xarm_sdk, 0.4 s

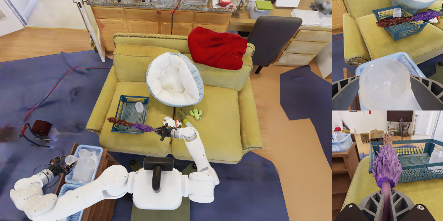R 434 81 103, 20 91 -36, 98 -21 1, 5. L 150 600 215, 71 -35 -62, -46 -89 -2, 64. Camera -109 -45 1403, 49 3 -87, 6 -100 0
right.set_servo_cartesian([434.2, 80.6, 102.8, 179.0, -68.9, 78.7])
right.set_gripper_position(48)
left.set_servo_cartesian([150.4, 599.9, 214.6, -177.9, -51.8, -28.8])
left.set_gripper_position(624)

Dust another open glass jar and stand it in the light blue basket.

right.set_servo_cartesian([434.2, 80.2, 102.0, 178.9, -68.9, 78.8])
right.set_gripper_position(0)
left.set_servo_cartesian([139.9, 608.0, 212.8, -180.1, -51.6, -27.4])
left.set_gripper_position(230)
